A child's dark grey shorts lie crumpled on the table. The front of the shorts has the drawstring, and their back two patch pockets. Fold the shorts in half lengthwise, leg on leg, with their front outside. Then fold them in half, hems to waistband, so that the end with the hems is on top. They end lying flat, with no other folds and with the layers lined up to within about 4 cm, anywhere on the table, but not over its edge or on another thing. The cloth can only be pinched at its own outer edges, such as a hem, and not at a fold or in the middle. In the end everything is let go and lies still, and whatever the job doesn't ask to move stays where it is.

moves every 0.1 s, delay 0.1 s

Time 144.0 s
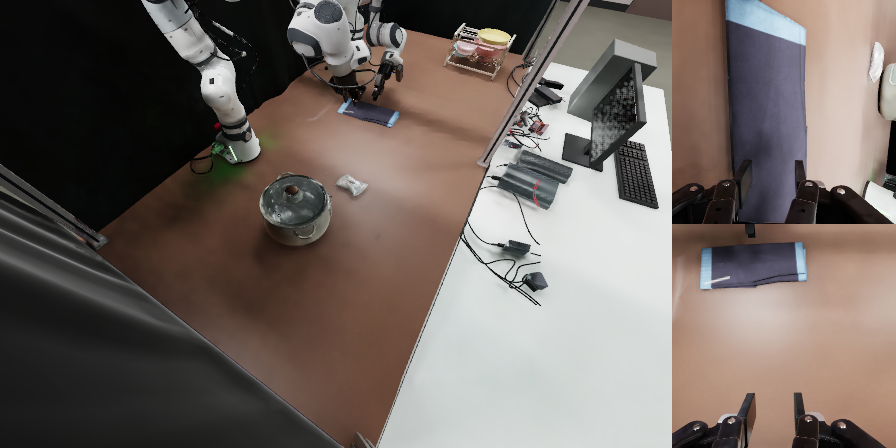C557 R515649483520591536587500451035e389553484 L553709591463558427474418448040e550565682

L503494508
L507488516
L512480516501506496500
L517472516502513491500
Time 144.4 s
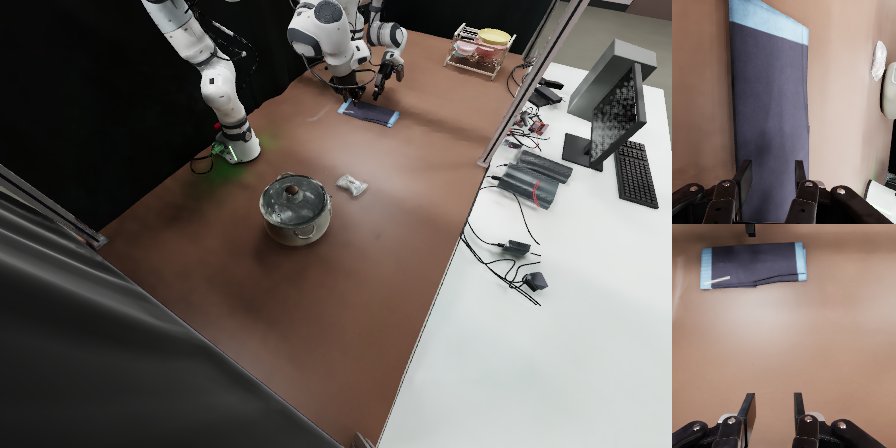C557 R515649483520591536587500451035e389553484 L553709592462559429472419448040e550565683

L517469507504519486500
L516469498504522484500
L513472490505523482500
L511477486505524482500
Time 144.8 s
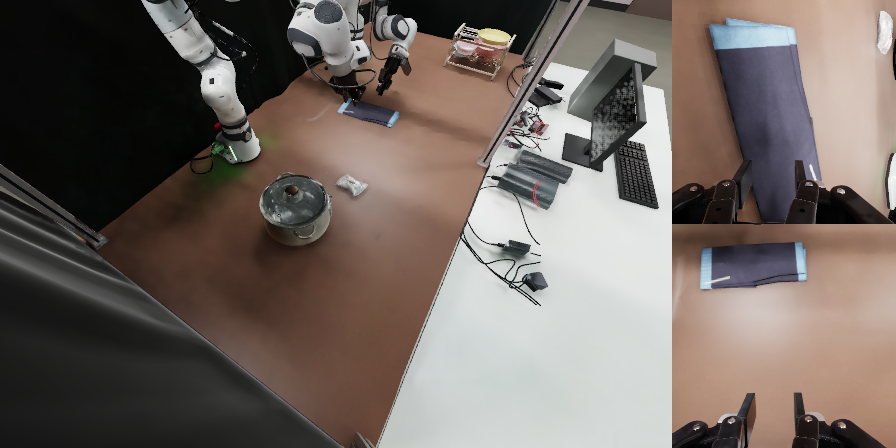C557 R515649483520591536587500451035e389553484 L559702594457567439452426452040e548562687

L509483484506525482500
L509486483506525482500
L511490482506525483500
L512494482506525483500
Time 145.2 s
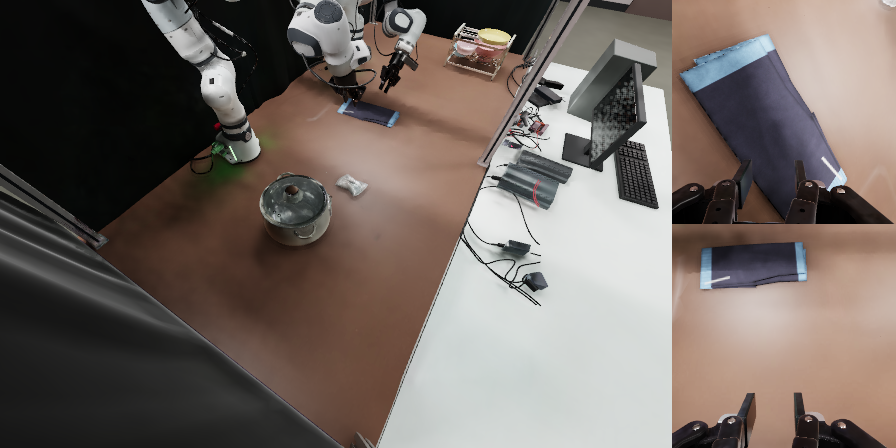C557 R515649483520591536587500451035e389553484 L563696589458579455427441465040e546561688

L513500481507526483500
L514505480507526483500
L514509478507526484500
L515512478508526485500
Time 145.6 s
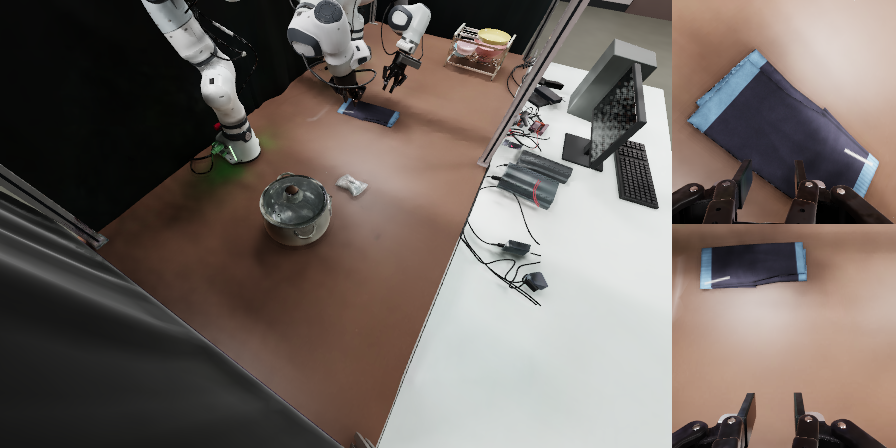C557 R515649483520591536587500451035e389553484 L567694582466589470410460485040e545563684

L516515477509526485500
L517517477509526485500
L518519477510526484500
L518521477510526484500
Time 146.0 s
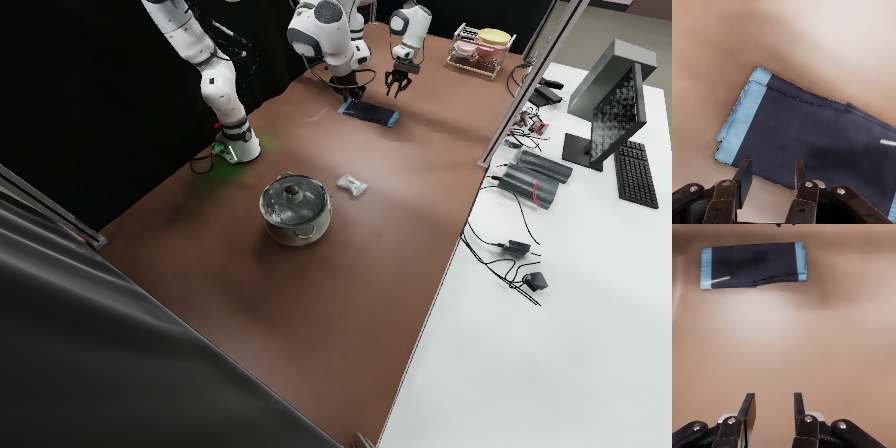C557 R515649483520591536587500451035e389553484 L572696574478596483403479509040e546567676

L519521477510526484500
L520521477511526483500
L518519482510522486500
L516516486509519488500
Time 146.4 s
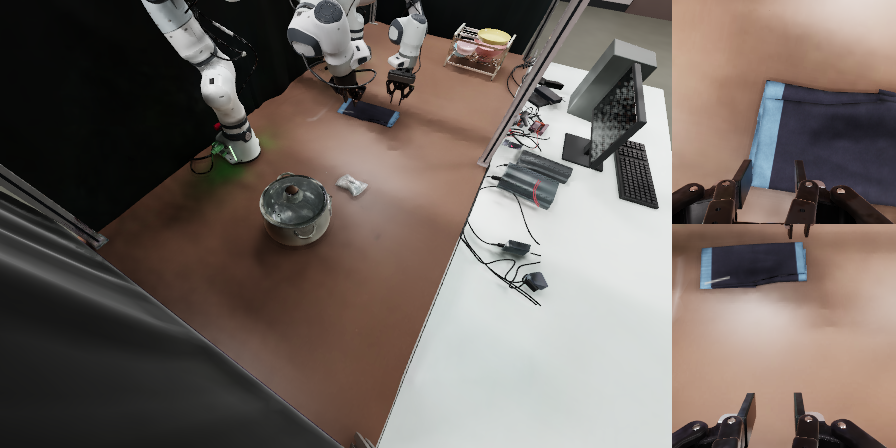C557 R515649483520591536587500451035e389553484 L577701566493600493406496533040e546574668

L512512495508512493500
L509508502506508497500
L507504507506505499500
L506503510505503500500
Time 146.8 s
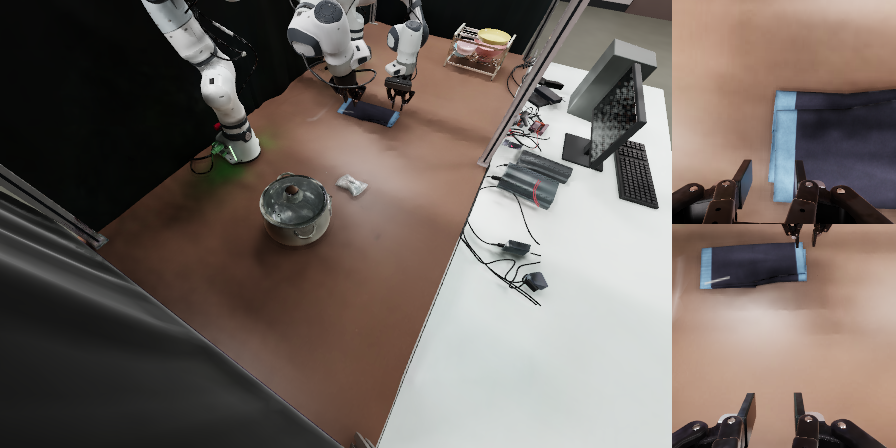C557 R516649483520591536587500451035e389553484 L579704561501600496410503543040e546578663

L505502511505503500500
L503502511505503500500
L502502509504502500500
L501502505503501500500
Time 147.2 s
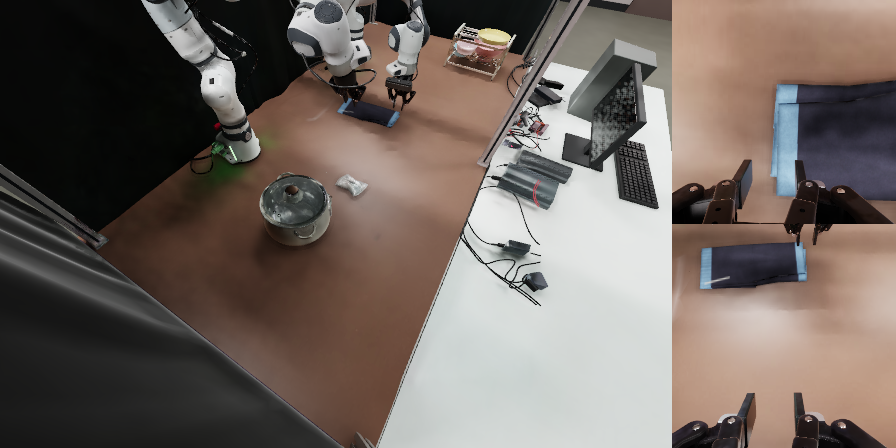C557 R516649483520591536587500451035e389553484 L581704562501600499410502544040e546579662

L500501502
hold
hold
hold
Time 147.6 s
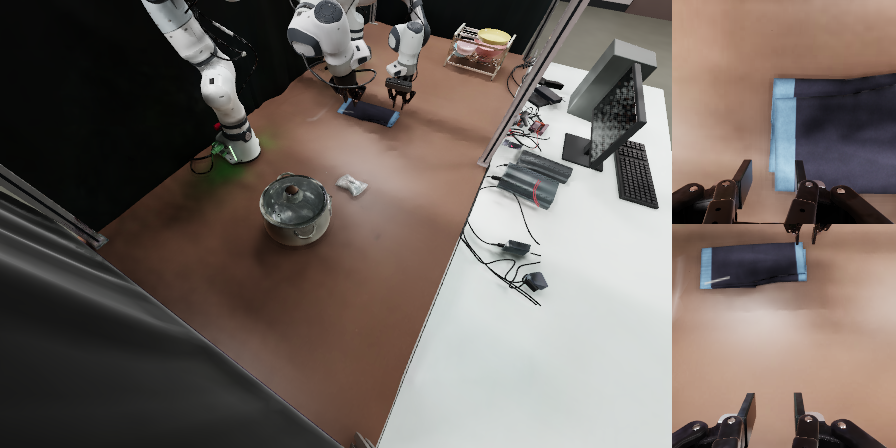C557 R516649483520591536587500451035e389553484 L581704563501600501411501545040e545579662

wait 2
L497511497
L494521494500501501500
L492529491
L491532487
L492530486
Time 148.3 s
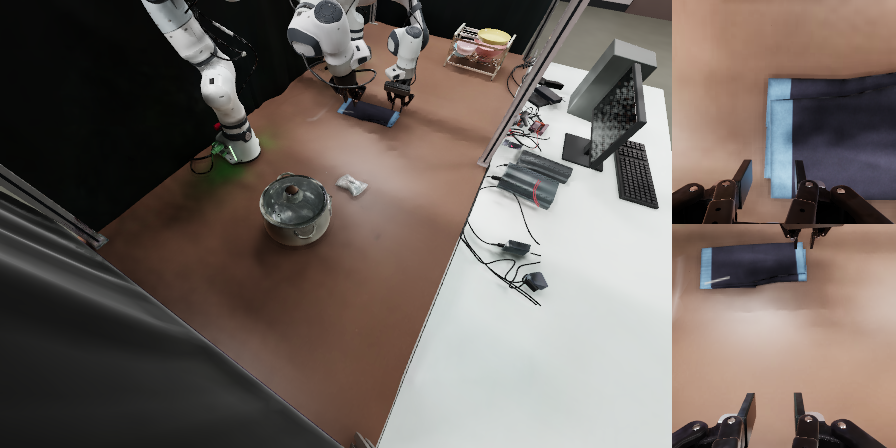C557 R516649483520591536587500451035e389553484 L579710563501600503411499546040e546582659

L493526486
L495520488497500500500
L497515490497500500500
L498510492497499500500
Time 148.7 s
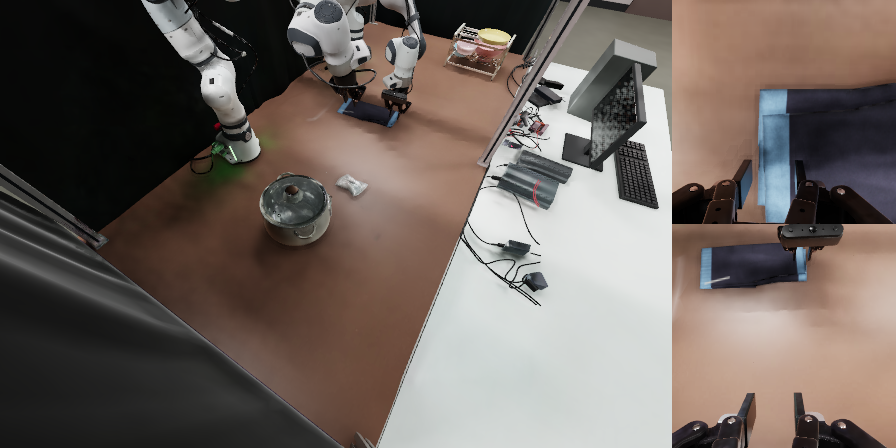C557 R516649483520591536587500451035e389553484 L578717561501600503412499547040e546586656

L498507493497499500500
L498504493497499500500
L498502494497499500500
L498502494497499500500
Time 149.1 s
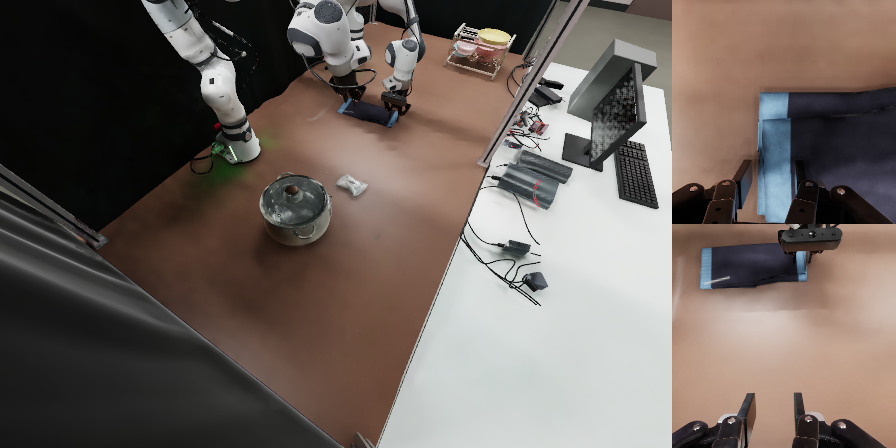C557 R516649483520591536587500451035e389553484 L578719561501600503412499547040e546588655

L498502495
L498502495
L498502497
L498502499
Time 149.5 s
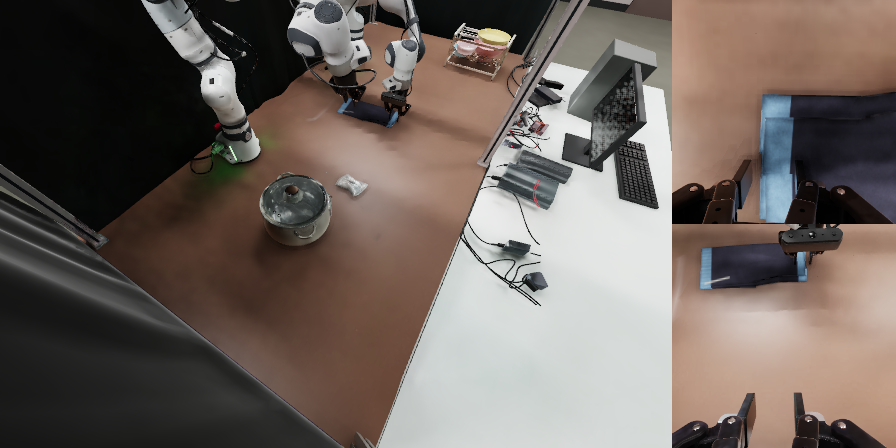C557 R516649483520591536587500451035e389553484 L578719560501600501412501547040e546588655

L499502501
L500502502
L500502503
L500502503
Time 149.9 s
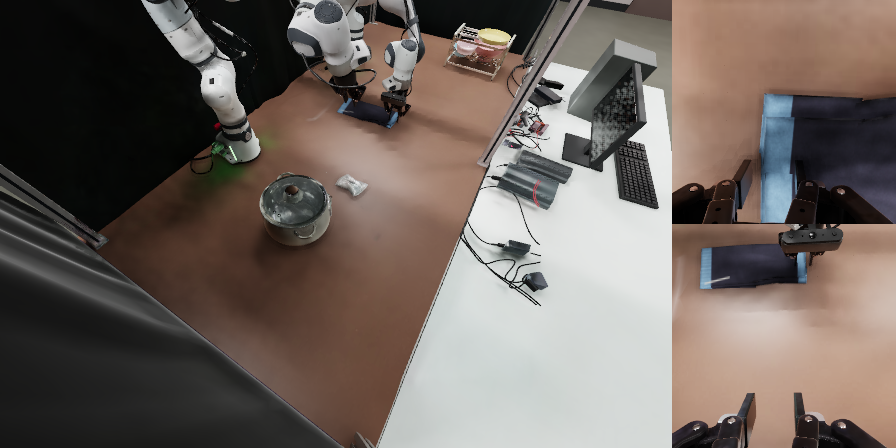C557 R516649483520591536587500451035e389553484 L578719559501600500412501547040e546588655

L500501503
L499501503
L499501503
L499501503
L499501503
L499503503
L499505503
L499505503
L499505503
L499505503
L499505503
L499505503
L499505503
L499505503
L499505503
L499505503
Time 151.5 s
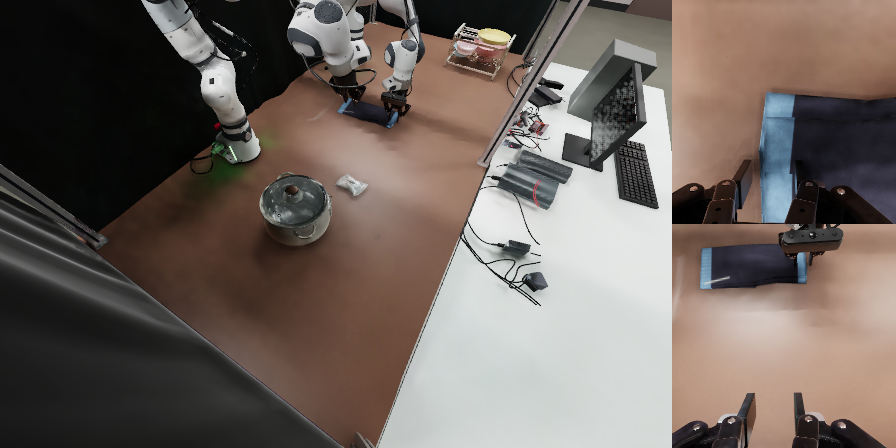C557 R516649483520591536587500451035e389553484 L578719559501600500411501546040e547588655

L499505503
L499505503
L499505503
L499505503
L499503503
L499502503
L499502503501500500460
L499502503501500500460
L500502503501500500463
L500504504501500501473
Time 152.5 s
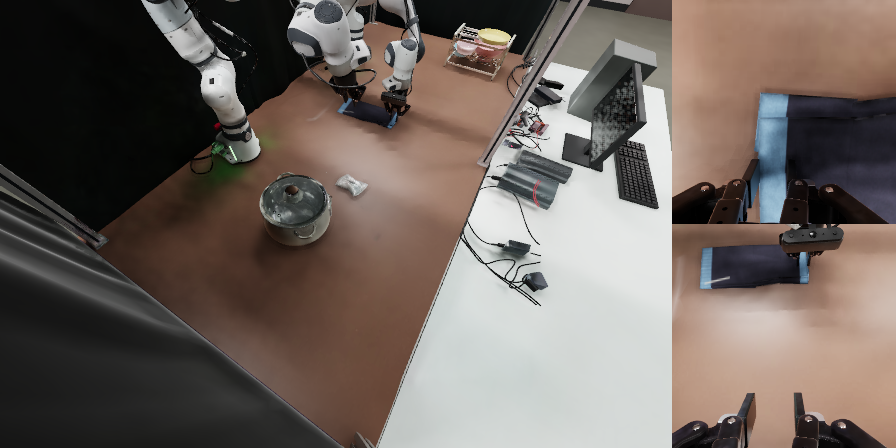C557 R516649483520591536587500451035e389553484 L578718558501600499411502546022e547588655

L498505505502500501483
L497504504502500501489
L498504504502500501489
L498504504502500501489
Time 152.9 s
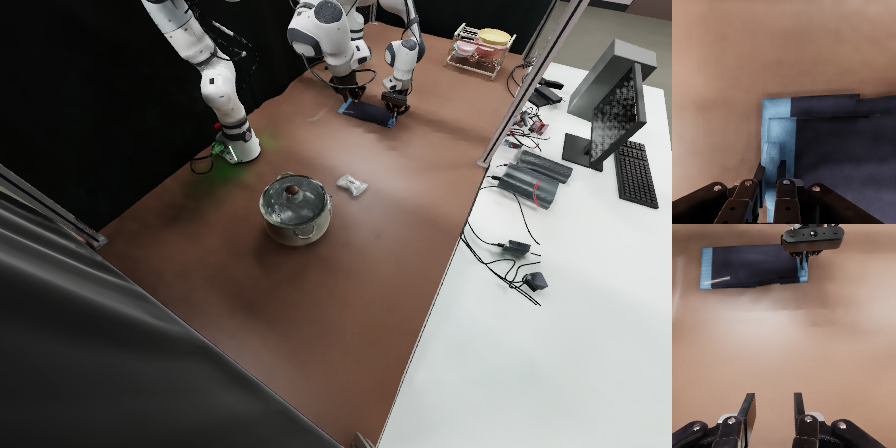C557 R516649483520591536587500451035e389553484 L578718559501600499411502546012e547587655

L498504504
L498504504
L498504504
L498504504
L498504504
L498504504
L498504504
L498504504
L498504504
L498504504
L498504504
L498504504
L498504504
L498504504
L498504504
L498504504
L498504504
L495490505
L493476506
L486456510
L481436512
L476420514
L472413517
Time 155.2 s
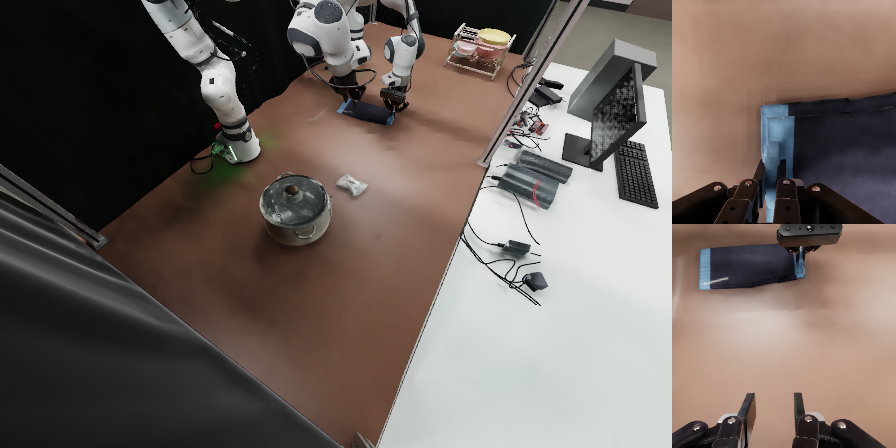C557 R516649483520591536587500451035e389553484 L575712560500600501411500546012e545584658

L466415522
L462420526
L457429530
L453435532
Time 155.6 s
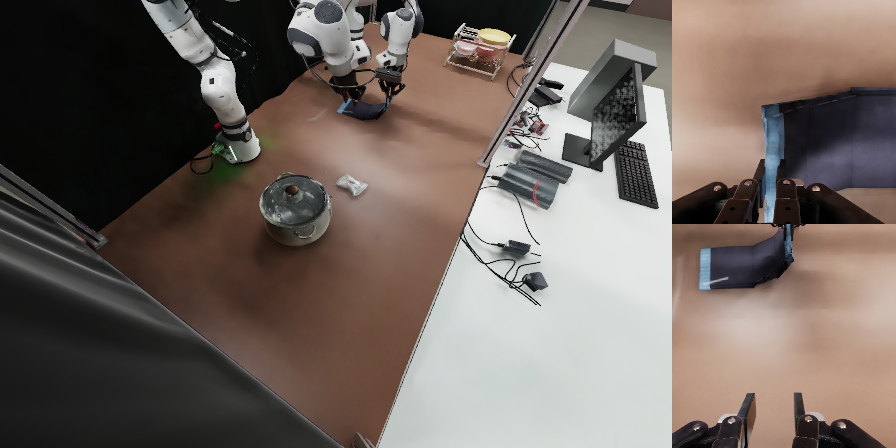C557 R516649483520591536587500451035e389553484 L565692564500600501411500546012e540572668

L448444535499500498490
L444451537
L441464539497500495490
L439473541496500493490
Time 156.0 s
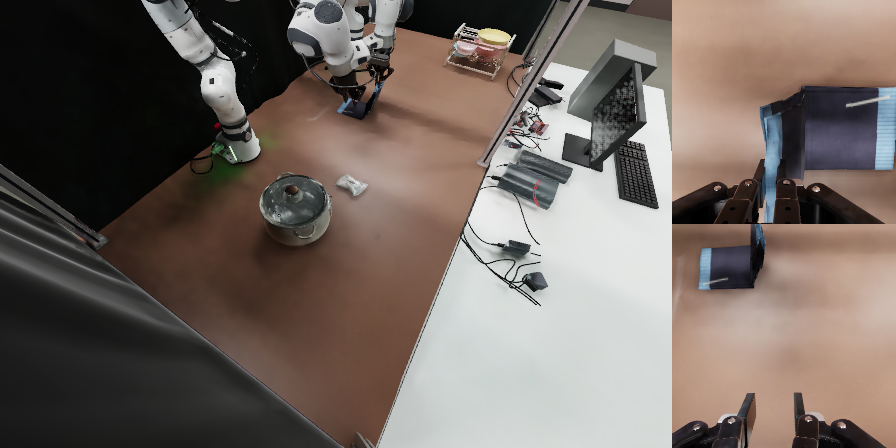C557 R516649483520591536587500451035e389553484 L550679572501600501411501547012e534563680

L440488539493500488490
L441498537490500485490
L447509533487500481490
L452515530486500480490
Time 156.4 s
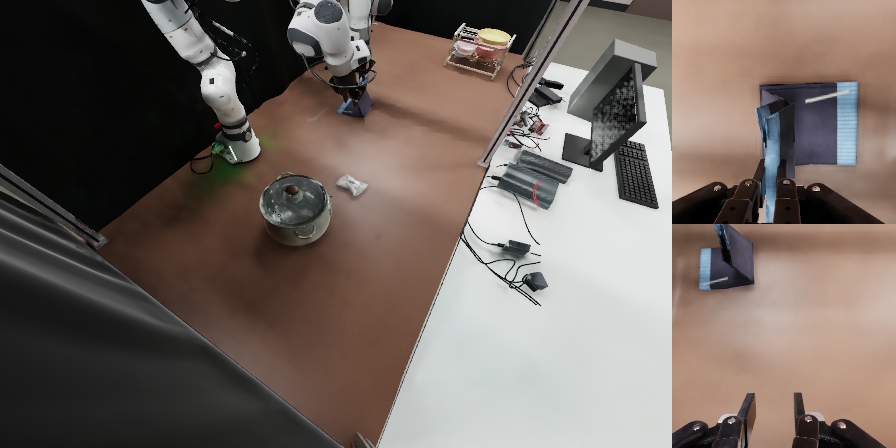C557 R516649483520591536587500451035e389553484 L531679582514599496413514547012e528558690

L461519524485500479490
L467521518484500479490
L473522511484499479490
L476524506484499479490
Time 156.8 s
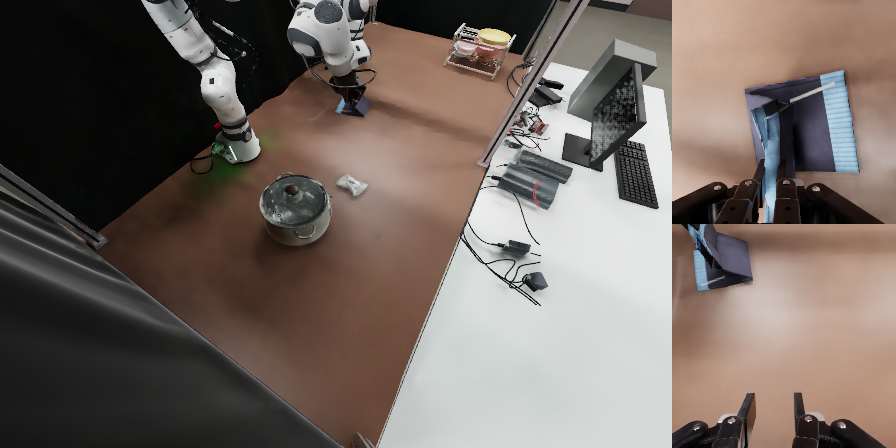C557 R516649483520591536587500451035e389553484 L519688591538591484420541545012e523557692

L480526502485499478490
L483527499486498477490
L485527495486498477490
L486527491485498476490
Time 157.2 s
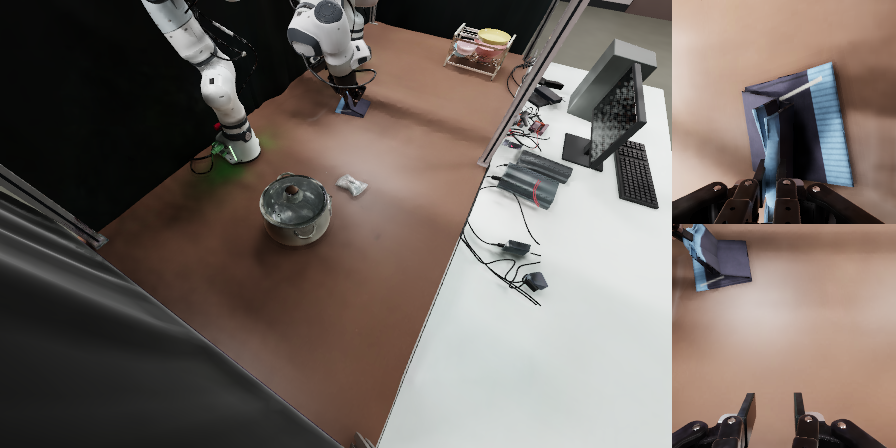C557 R516649483520591536587500451035e389553484 L513699597557577472433563538012e517561685

L488522487487499480490
L489519486489499483490
L492511485493498490490
L496503484495498494490
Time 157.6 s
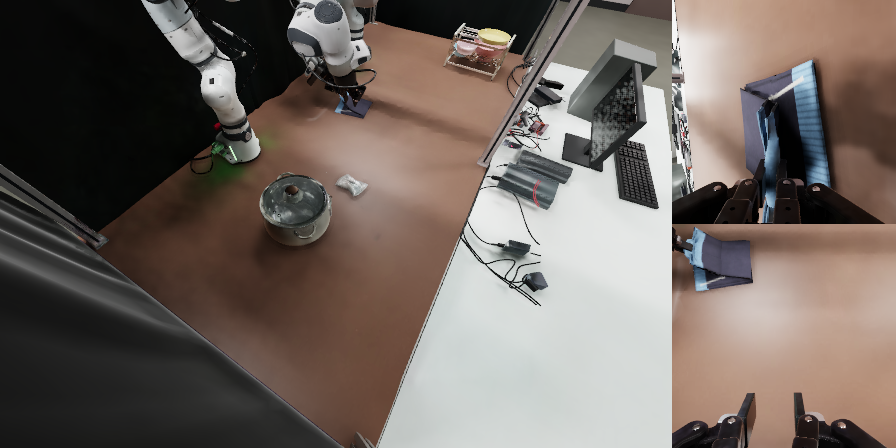C557 R516649483520591536587500451035e389553484 L510707598570561464447579531012e509568675

L499495484496498497490
L500490484497498498490
L500488486497499498490
L500488487498499498490
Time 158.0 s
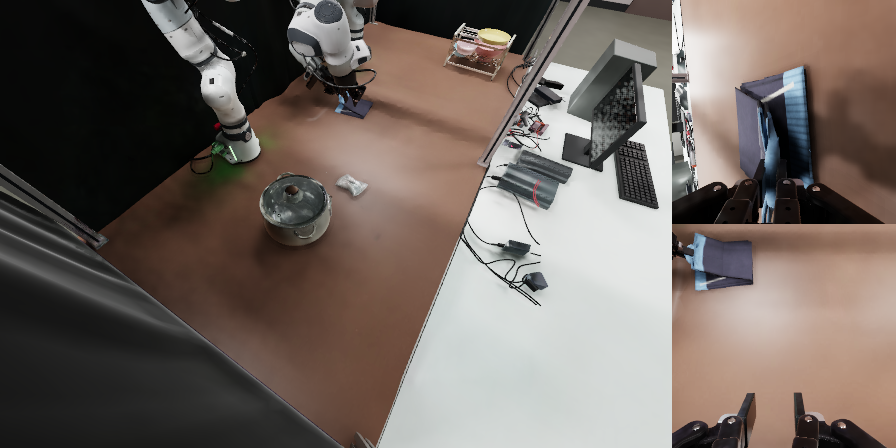C557 R516649483520591536587500451035e389553484 L509709597572559463449581529012e507571672

L500491489
L500494493
L500497498
hold
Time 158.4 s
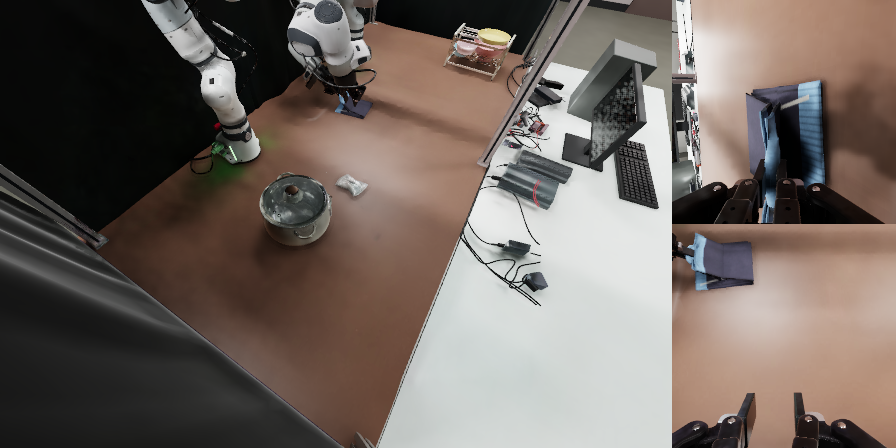C557 R516649483520591536587500451035e389553484 L510707594573557463449582526012e507571672

L499500502
L500501502
L500501502
L501501502
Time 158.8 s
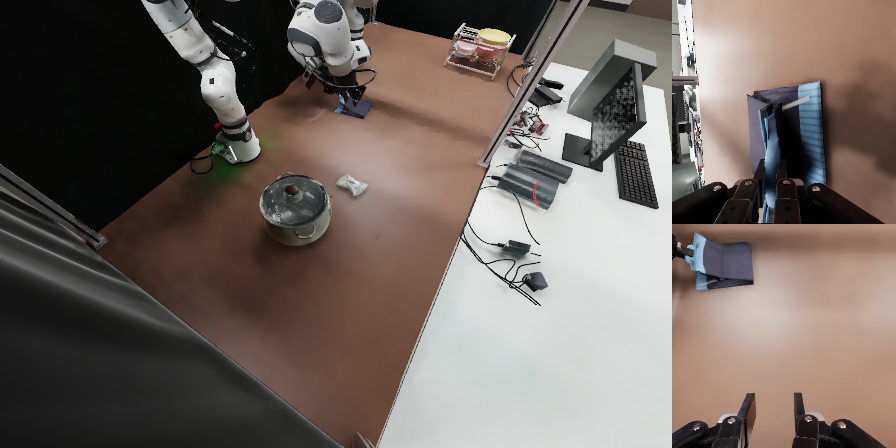C557 R516649483520591536587500451035e389553484 L509706594573557462450582527012e506571672

hold
hold
hold
hold
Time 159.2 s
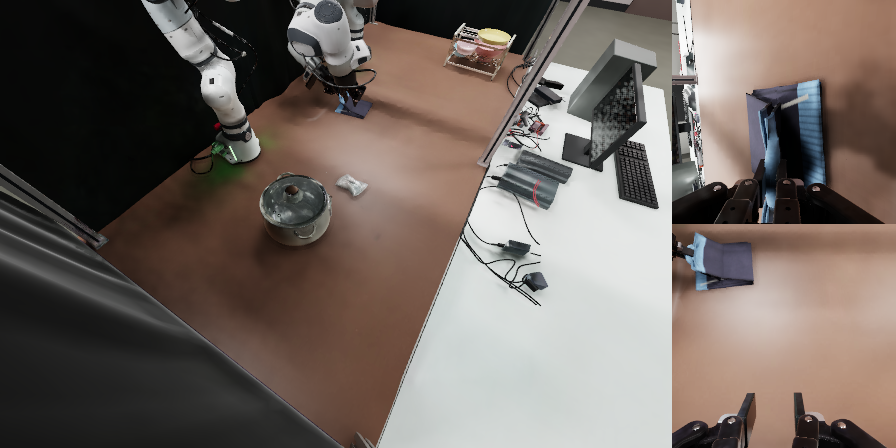C557 R516649483520591536587500451035e389553484 L510707594573557463450582527012e506571672

hold
hold
hold
L500500500500500500523
L500500500500500500523
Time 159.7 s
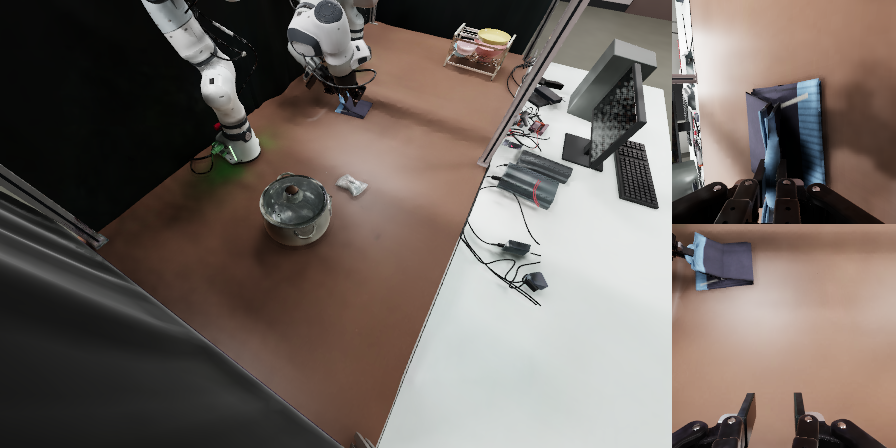C557 R516649483520591536587500451035e389553484 L510707594573557463450582527012e506571672

L500500500500500500522
L500500500500500500512
hold
hold
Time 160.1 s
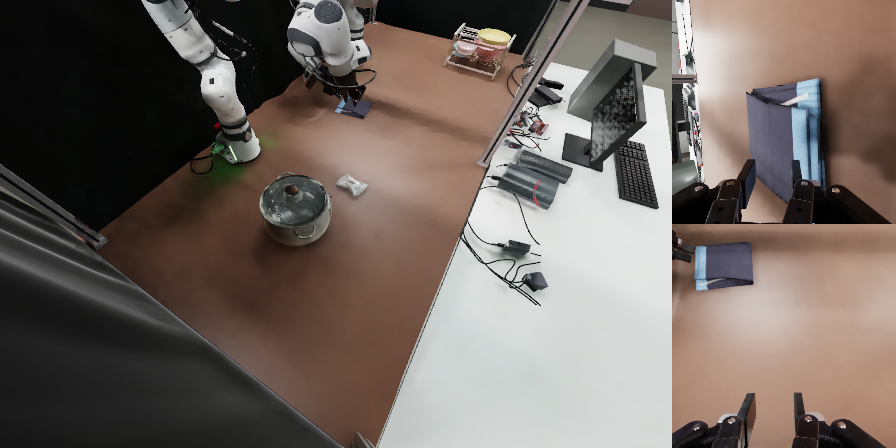C557 R516649483520591536587500451035e389553484 L510707594573557463450582527035e506571672

hold
hold
hold
hold
